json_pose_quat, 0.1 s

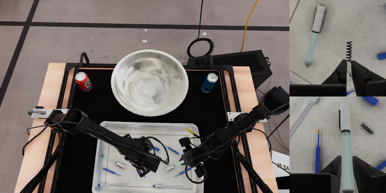R -180 -160 35, -27 57 -77, 90 43 0, 13. L -164 60 84, 10 2 -100, -83 -55 -9, 5. Camera -307 12 1024, 43 1 -90, 2 -100 0
{"right": {"position": [-0.180, -0.160, 0.035], "rotation": [0.284, -0.501, -0.797, -0.181], "gripper": 0.013}, "left": {"position": [-0.164, 0.060, 0.084], "rotation": [0.030, -0.880, 0.473, -0.038], "gripper": 0.005}}

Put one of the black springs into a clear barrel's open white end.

{"right": {"gripper": 0.000}, "left": {"position": [-0.159, 0.065, 0.096], "rotation": [0.027, -0.823, 0.567, -0.028], "gripper": 0.000}}
